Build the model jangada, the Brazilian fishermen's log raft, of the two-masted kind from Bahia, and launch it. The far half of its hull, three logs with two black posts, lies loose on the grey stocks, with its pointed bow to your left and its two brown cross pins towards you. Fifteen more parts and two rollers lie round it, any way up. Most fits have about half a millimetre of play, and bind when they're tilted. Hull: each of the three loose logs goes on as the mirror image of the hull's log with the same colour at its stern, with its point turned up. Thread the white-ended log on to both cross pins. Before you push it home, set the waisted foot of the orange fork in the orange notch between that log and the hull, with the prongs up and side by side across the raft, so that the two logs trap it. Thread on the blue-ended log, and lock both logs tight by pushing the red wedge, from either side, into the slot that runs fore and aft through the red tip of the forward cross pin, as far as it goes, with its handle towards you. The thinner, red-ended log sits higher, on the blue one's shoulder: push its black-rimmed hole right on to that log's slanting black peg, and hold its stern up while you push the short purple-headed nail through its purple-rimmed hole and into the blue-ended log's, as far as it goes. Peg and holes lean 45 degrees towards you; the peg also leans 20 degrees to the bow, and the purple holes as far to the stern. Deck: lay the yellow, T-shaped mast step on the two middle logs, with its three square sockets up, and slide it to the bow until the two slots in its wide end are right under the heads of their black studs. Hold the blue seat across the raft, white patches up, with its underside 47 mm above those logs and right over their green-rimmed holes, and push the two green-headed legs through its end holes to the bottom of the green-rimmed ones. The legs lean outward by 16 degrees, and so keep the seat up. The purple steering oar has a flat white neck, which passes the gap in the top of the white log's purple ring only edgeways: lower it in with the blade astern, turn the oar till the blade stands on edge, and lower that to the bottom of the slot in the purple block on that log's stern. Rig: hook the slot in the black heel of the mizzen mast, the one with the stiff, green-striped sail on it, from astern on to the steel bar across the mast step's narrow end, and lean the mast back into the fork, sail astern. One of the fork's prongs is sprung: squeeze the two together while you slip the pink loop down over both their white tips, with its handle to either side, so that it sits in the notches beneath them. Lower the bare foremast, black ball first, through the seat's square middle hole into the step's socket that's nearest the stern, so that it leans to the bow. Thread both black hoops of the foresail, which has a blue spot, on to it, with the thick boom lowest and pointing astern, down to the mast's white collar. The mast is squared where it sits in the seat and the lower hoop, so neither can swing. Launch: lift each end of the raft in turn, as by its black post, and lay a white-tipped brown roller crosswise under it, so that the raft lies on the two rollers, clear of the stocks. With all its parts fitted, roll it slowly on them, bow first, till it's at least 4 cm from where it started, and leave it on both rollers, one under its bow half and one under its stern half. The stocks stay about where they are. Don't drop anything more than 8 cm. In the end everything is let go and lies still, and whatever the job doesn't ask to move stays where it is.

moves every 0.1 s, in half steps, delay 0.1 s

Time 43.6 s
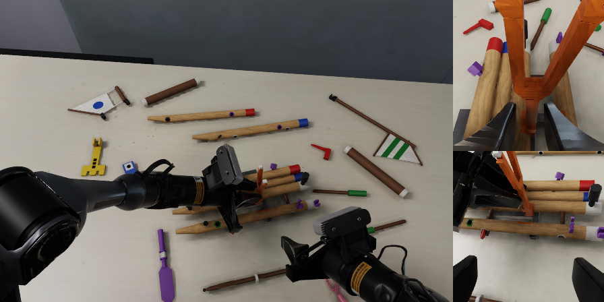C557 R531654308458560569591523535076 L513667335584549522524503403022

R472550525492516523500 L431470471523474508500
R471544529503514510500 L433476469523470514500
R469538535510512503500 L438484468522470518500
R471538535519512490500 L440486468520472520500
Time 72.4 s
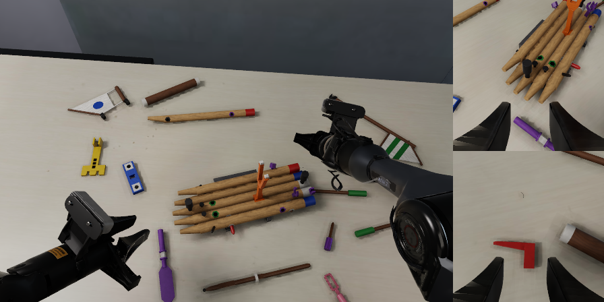C557 R559669366522577560593502464034 L461646308557556560572501431030

R500504496
R500504496
hold
hold
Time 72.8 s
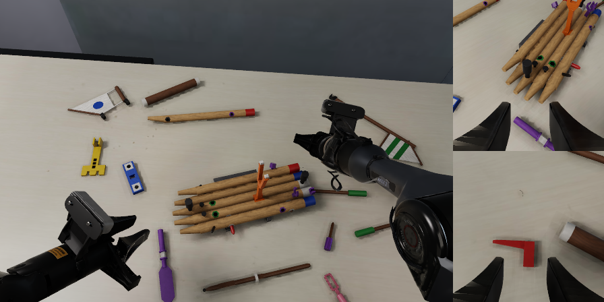C557 R559670365522577559593502463034 L461646308557556560572501431030

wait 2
R503516506
R505534514500500502500
R505530512
R508528515
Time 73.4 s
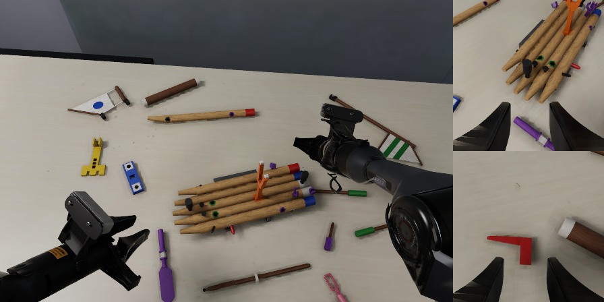C557 R559674365523578558593500463034 L461646308557556560572501431030

R506522519
R506524519
R504512518
R502506518
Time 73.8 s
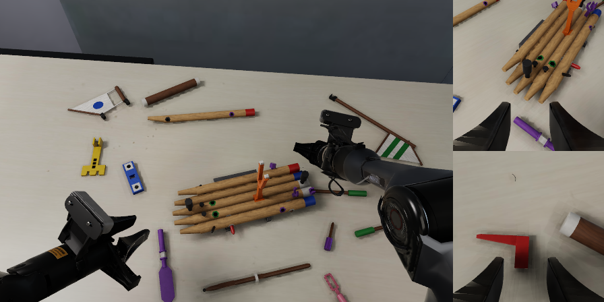C557 R560679366523579557593500463034 L461646308557556560572501431030

R502504518
R502508520504500502500
R504508518
R504508518
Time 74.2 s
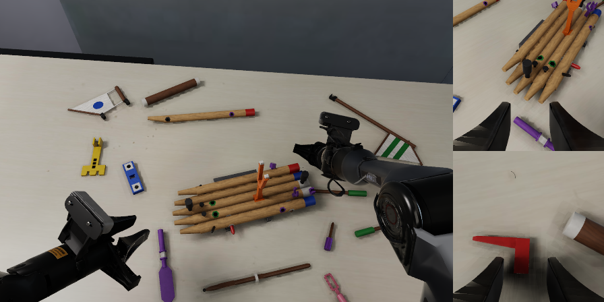C557 R561682367523579557593499463034 L461646308557556560572501431030

R504508518504500500500
R504502516
R501496514
R499496510
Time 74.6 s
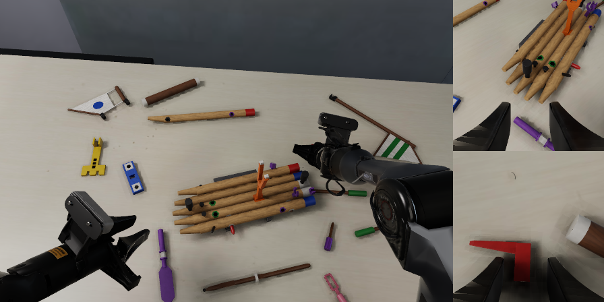C557 R561683368524578558593499463034 L461646308557556560572501431030

R499498508
R499498508
R499496508
R501498508502500502466
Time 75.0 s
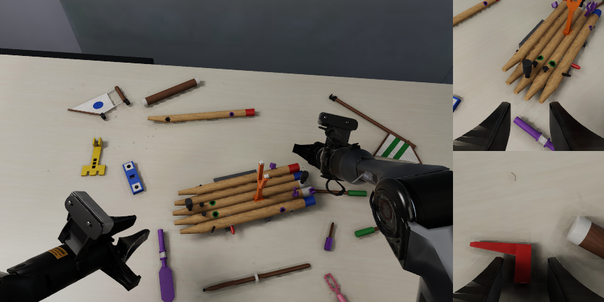C557 R561683369524578558593500463034 L461646308557556560572501431030

R501498506500500502466
R502498502500500502481
R502498500500500500490
R502498500500500500490
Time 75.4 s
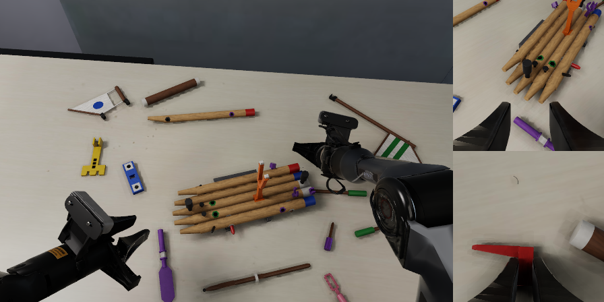C557 R561683369523578559593501463011 L461646308557556560572501431030

R502498500500500500490
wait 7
R500488500
R502478500502504500490
R500464500500504500490
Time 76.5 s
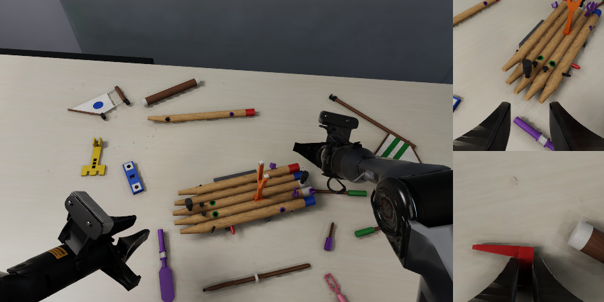C557 R561683369522578558593501463011 L461646308557556560572501431030

R498452502498502502490
R493438493497498506490
R490428483495496513490
R481422474500490518490
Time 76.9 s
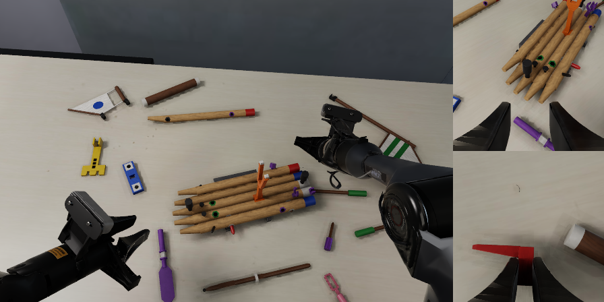C557 R560674368519580557593504463011 L461646308557556560572501431030

R472422465504486524490
R465432449507482525490
R458438444511480525490
R446442427518478520490
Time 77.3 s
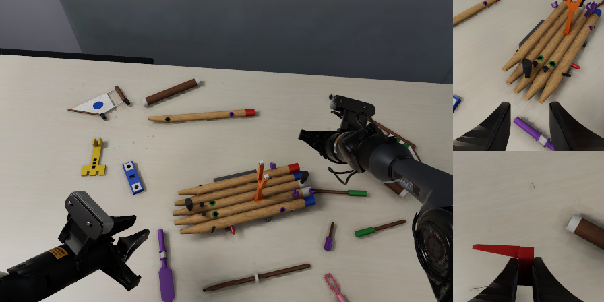C557 R556664362506581558594515469011 L461646308557556560572501431030

R437442410524476516490
R425454395527474511490
R418464388529470507490
R416486382525468506490
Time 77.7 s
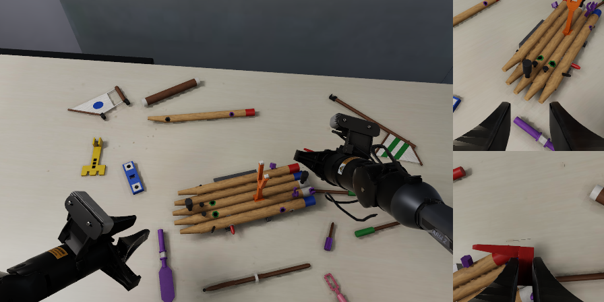C557 R546656345491575566595527483011 L461646308557556560572501431030

R418502380521466504490
R420524383514462499490
R424540387510460495490
R434556406506462483490
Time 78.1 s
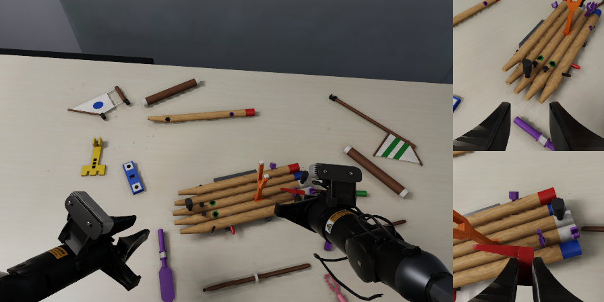C557 R532660322475569568596527507011 L461646308557556560572501431030

R444564425501466474490
R453576471499474466490
R458590504492482461490
R460574538496488464490
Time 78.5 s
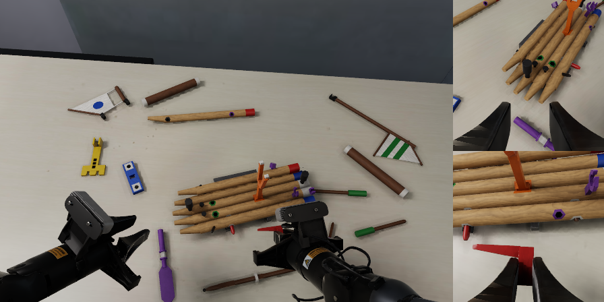C557 R523672313476575561597512523011 L461646308557556560572501431030

R460548558503492470490
R472524545504496481490
R486510523503498492490
R495504507
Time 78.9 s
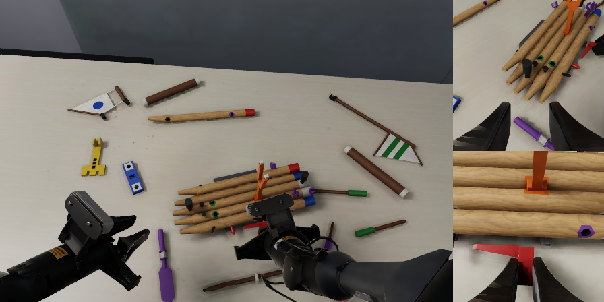C557 R518679320483578560597501526011 L461646308557556560572501431030

R496502502
R496500502
R496500502
R496500502
R496500502
R496500502
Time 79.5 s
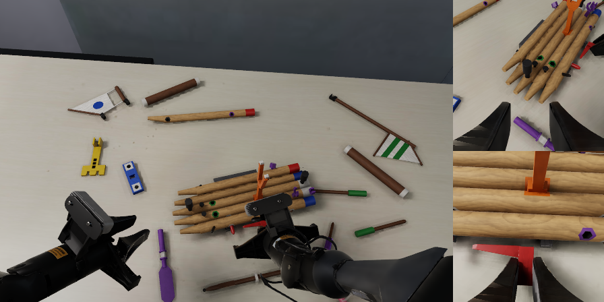C557 R518679320483578561596500526011 L461646308557556560572501431030

hold
hold
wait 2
R494500501502500500490
R488500501
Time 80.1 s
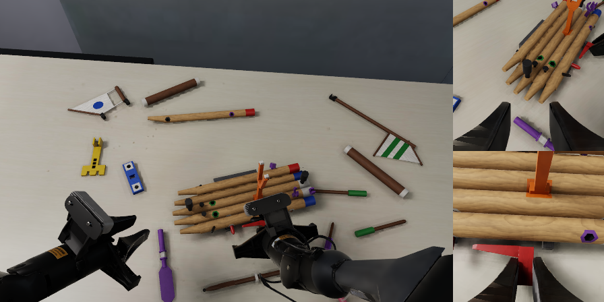C557 R518679320483577561596500527011 L461646308557556560572501431030

R484502502
R484502502502502500490
R492502503
hold
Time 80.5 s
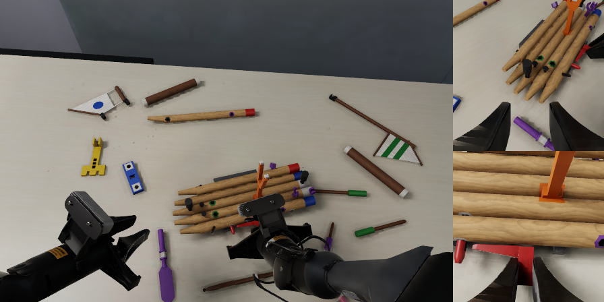C557 R515679320483577562596500527011 L461646308557556560572501431030

hold
hold
hold
R500504498
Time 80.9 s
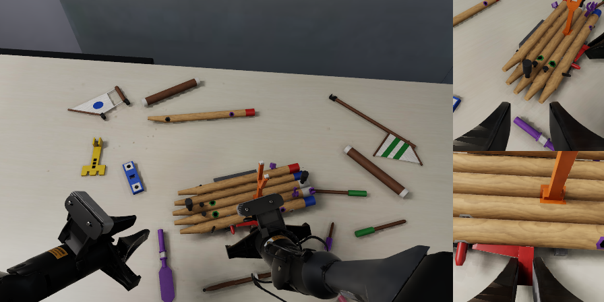C557 R515679321483576562596499527011 L461646308557556560572501431030

R496506496502500500490
R494504497
R496502498
R496502498
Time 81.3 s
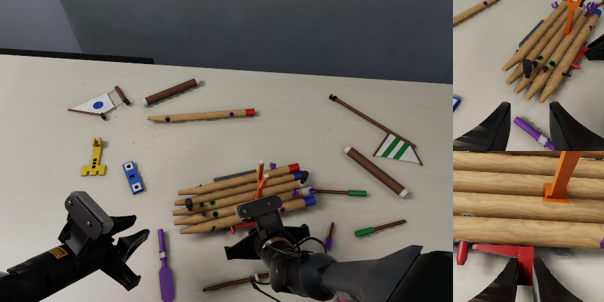C557 R514680320483576563596499527011 L461646308557556560572501431030

R494502499
R490500497
R490500497
R492500497
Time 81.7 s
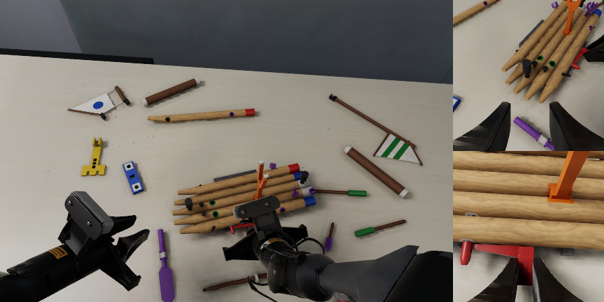C557 R513680320484576563596499526011 L461646308557556560572501431030

R496500498
R496500498
R496500498
R496500498
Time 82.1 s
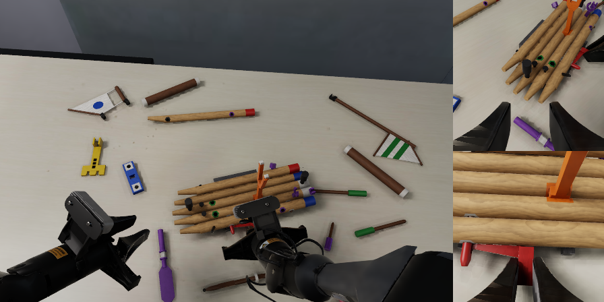C557 R513680320484576563597499525011 L461646308557556560572501431030

R496500498
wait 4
R498498498
R496498496
R494498497
R494498497502500500490
R496498496
hold
